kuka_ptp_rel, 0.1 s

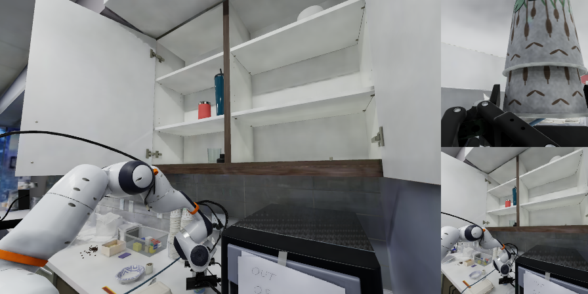R joints 15 34 -12 -112 119 139 -142, 709 116 133, 64 56 -53, -66 75 0, 88. Camera -60 -552 634, 82 56 12, 57 -82 -1

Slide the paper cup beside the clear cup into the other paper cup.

PTP_REL {A1 -0.23, A2 -1.07, A3 -0.36, A4 -1.51, A5 -0.28, A6 -0.53, A7 -0.37}
